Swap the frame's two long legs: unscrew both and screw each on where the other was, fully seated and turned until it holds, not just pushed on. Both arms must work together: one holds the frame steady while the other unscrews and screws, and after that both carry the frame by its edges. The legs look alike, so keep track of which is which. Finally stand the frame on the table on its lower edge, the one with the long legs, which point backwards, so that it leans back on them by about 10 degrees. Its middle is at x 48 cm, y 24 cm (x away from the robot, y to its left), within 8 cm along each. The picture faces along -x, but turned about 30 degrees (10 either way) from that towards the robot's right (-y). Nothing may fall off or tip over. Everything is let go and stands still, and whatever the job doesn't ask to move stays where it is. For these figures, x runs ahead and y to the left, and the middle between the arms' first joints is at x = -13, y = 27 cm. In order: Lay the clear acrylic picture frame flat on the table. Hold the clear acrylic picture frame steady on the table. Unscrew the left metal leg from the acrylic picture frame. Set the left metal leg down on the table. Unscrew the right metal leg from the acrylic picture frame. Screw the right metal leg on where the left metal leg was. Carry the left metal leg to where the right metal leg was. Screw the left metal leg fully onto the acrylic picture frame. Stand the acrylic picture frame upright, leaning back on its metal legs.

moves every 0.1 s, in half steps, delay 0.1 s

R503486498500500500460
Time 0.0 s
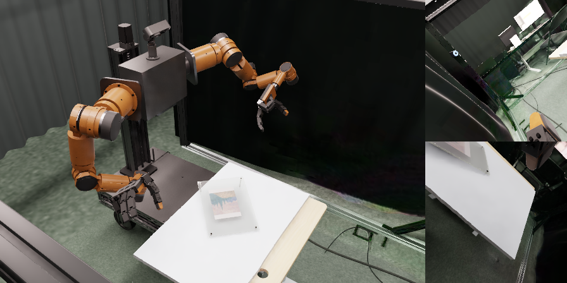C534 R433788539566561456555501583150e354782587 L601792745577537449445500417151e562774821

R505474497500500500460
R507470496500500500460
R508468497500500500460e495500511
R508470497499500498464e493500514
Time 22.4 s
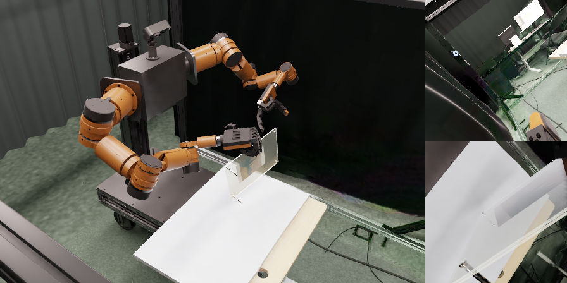C534 R548761609532594511424518562000e436736548 L601792745577537449445500417151e562774821

R502502525487488502500
R502504525487488502500
R501506523488490501500e497518509
R501508523487490502500e493528512
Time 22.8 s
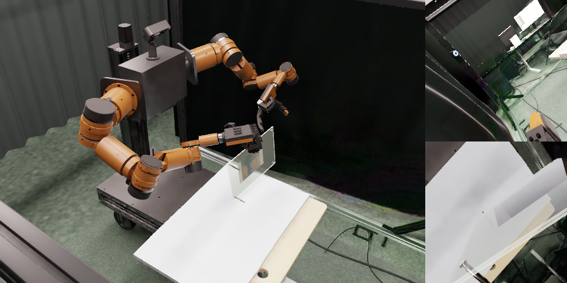C534 R549762615530595504419524553000e436737549 L601792745577537449445500417151e562774821

R501508526489490502500
R501506519494492502500
R501506519491492501500
R500510522488492501500e496526515
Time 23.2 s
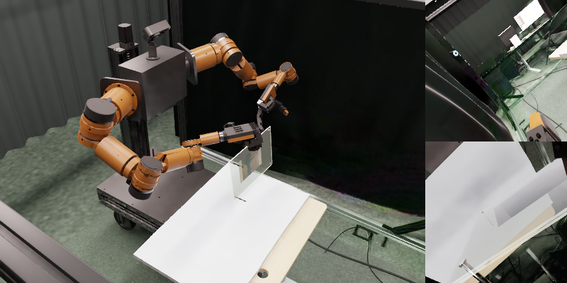C534 R549764620529596498415526545000e436740551 L601792745577537449445500417151e562774821

R500510524488492501500e492534517
R498512526492492503500
R500510524489490502500
R498510523488490501500
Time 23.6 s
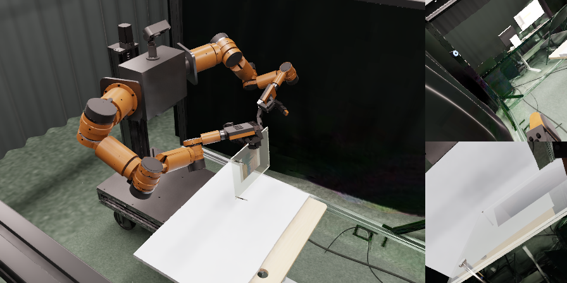C534 R549767625528596492411529536000e436744554 L601792745577537449445500417151e562774821

R498512523490492500500e492528517
R498512523489492502500e490538521
R496512522492492503500
R497510521494492502500
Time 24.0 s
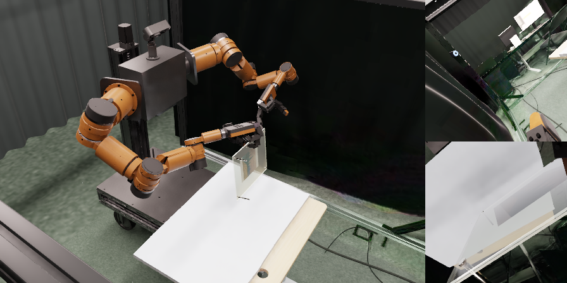C534 R548769630528595485409531528000e436747557 L601792745577537449445500417151e562774821

R498510518493494500500
R500506510e493524514
R497506509496496501500e490528517
R495508513497496502500
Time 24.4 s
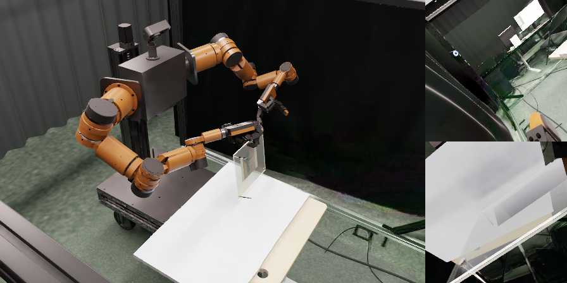C534 R548771633528594482408532522000e436749559 L601792745577537449445500417151e562774821

R497506514497496502500
R496506512496496501500
R497506509496498501500e493520514
R498506508496498501500e491524516
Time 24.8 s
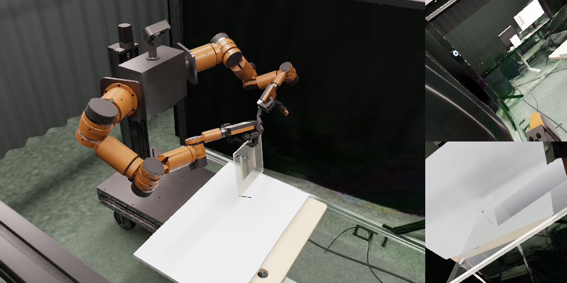C534 R547773636528594479407532518000e436750561 L601792745577537449445500417151e562774821

R498504511500496500500
R498504508498496501500
R499504506
R497502507497498499500e493514512
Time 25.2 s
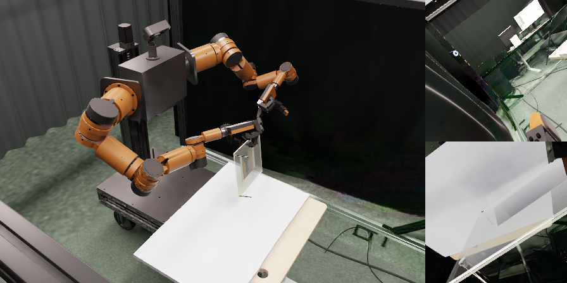C534 R546774638527594478406531516000e435753563 L601792745577537449445500417151e562774821

R499502506e492518513
R497504507
R498502504498498501500
R499502503
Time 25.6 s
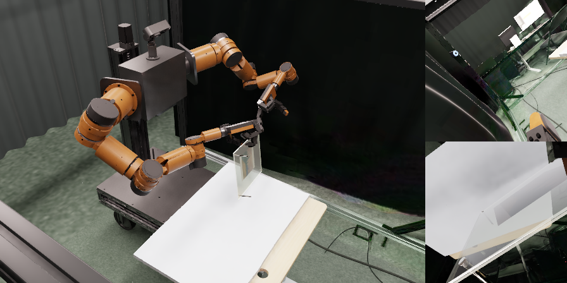C534 R546775639528593477406531514000e434755565 L601792745577537449445500417151e562774821

R499502503e495512511
R499502506497498499500e493514512
R499502506
R499502503
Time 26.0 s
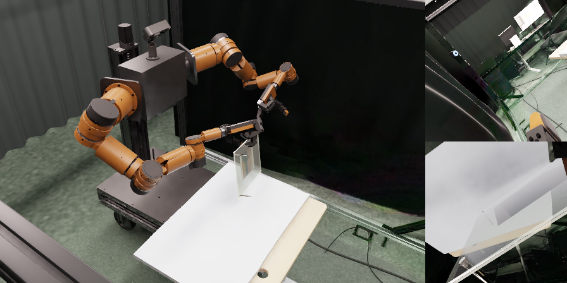C534 R546775640528593476406532512000e433756566 L601792745577537449445500417151e562774821

R498502504
R498502504498498501500
R499502506
R499502503e495512511
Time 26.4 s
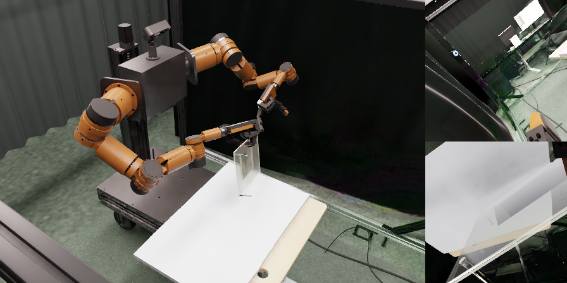C534 R545776641528593476406531512000e433756566 L601792745577537449445500417151e562774821

R499502503497500499500e493514512
hold
hold
hold
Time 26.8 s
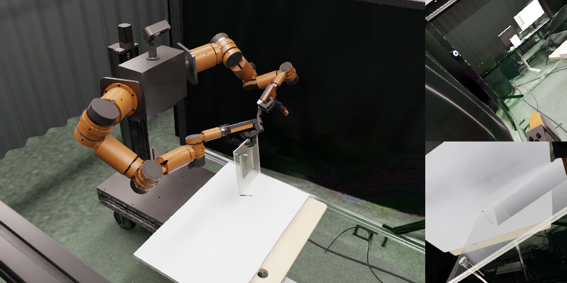C534 R545776641528593475406531511000e433758568 L601792745577537449445500417151e562774821

hold
hold
hold
R502506503507504500500
R503512505512510499500
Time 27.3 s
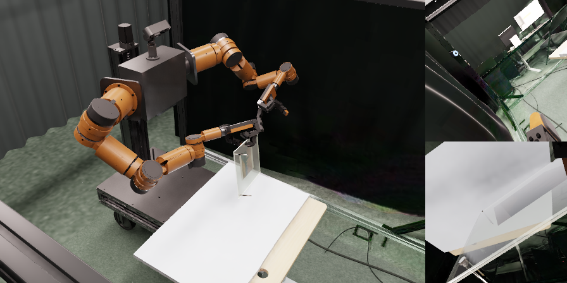C534 R546776641528593476406531512000e433758568 L601792745577537449445500417151e562774821

R502514503509510499500
R501514504509508499500
R502514503509508499500
R502512503509508499500
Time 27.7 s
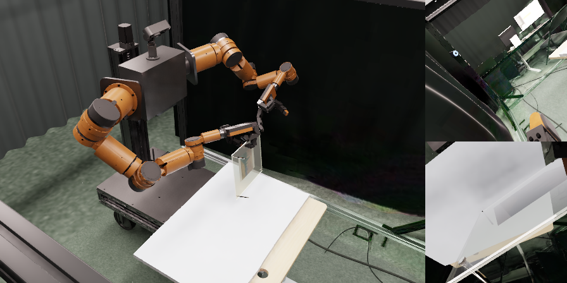C534 R546779642527594481407531521000e430763573 L601792745577537449445500417151e562774821

R502510503509506499500
R501506502
R500506500503504501500
R501506502504506499500
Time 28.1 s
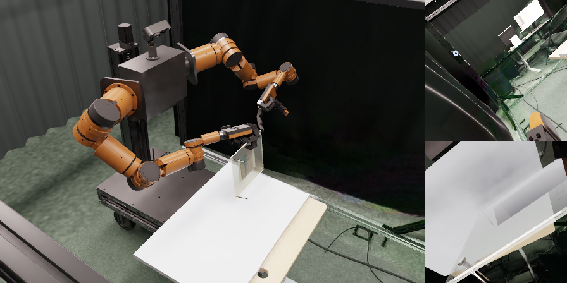C534 R547781643527595485408530527000e429765575 L601792745577537449445500417151e562774821

R501508504504504499500e504494499
R499508503504504499500e507492496
R500506500504504499500
R501506502
